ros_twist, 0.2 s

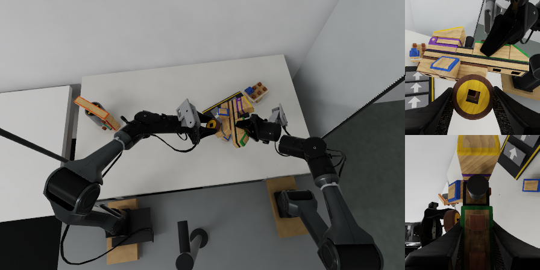R 243 -152 214, 45 73 -52, -28 -44 -86, 31. L 259 -45 216, 6 -91 -41, -95 -18 25, 51. Camera -46 -5 908, 37 -2 -93, -9 -100 -2

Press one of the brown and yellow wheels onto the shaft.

right_twist: {linear: {x: 0.000, y: 0.000, z: 0.000}, angular: {x: 0.00, y: 0.00, z: 0.00}}
right_gripper: {position: 0.000}
left_twist: {linear: {x: -0.004, y: -0.007, z: -0.009}, angular: {x: 0.02, y: 0.00, z: 0.01}}
left_gripper: {position: 0.009}
